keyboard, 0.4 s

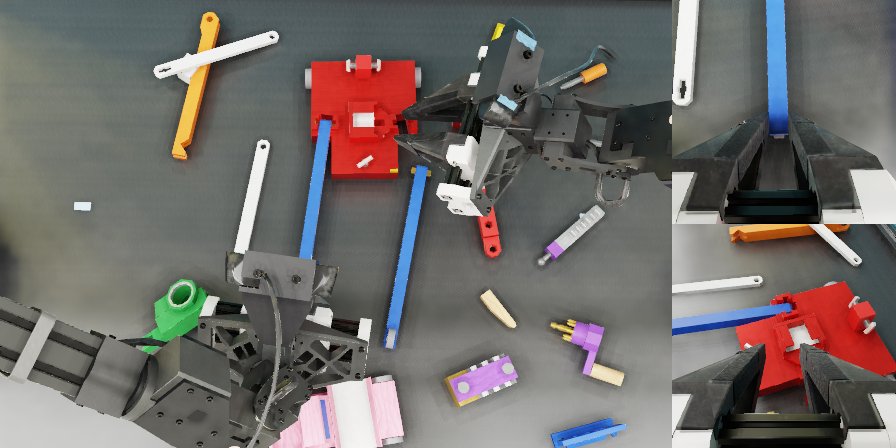R 62 690 294, -84 46 27, 31 0 95, 23. L -46 748 141, 12 73 68, 99 -2 -15, 12. Camera 780, -1 96 27, 100 1 0

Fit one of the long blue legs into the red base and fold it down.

L> d1 x5
